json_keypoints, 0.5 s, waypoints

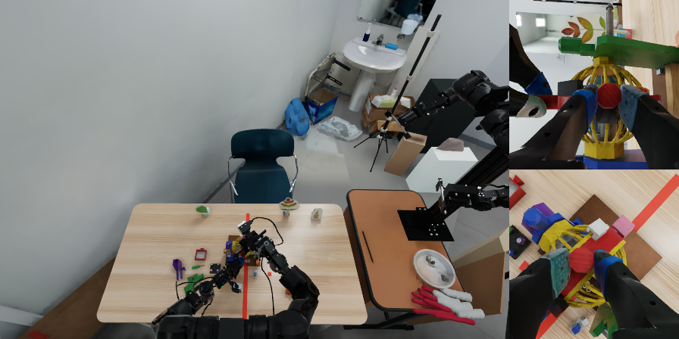R 387 -10 189, 46 46 -76, 66 -75 -5, 16. L 315 -6 130, 65 -75 -7, -11 0 -99, 16. Camera -68 -62 1273, 62 0 -78, -1 -100 -1
{"right": {"points": [331.9, -64.3, 280.6, 375.7, 3.9, 190.3, 399.2, -22.9, 188.5]}, "left": {"points": [236.6, 84.5, 138.6, 313.0, -5.9, 111.8, 317.0, -6.0, 147.4]}}

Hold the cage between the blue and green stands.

{"right": {"points": [331.7, -63.5, 281.2, 369.4, 11.5, 191.2, 405.6, -29.5, 188.8]}, "left": {"points": [237.7, 84.7, 139.3, 314.8, -5.6, 119.3, 317.2, -5.8, 139.1]}}
